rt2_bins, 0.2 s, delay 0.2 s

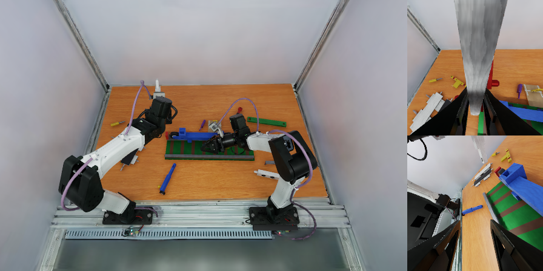R 273 -14 115, -10 95 -31, 69 -16 -71, 50. L 394 179 226, 83 14 -54, 10 -99 -10, 20. Camera -173 -9 944, 52 0 -85, 0 -100 0

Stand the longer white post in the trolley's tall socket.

0 128 128 128 128 128 128 116 124 114 130 126 119 122 234
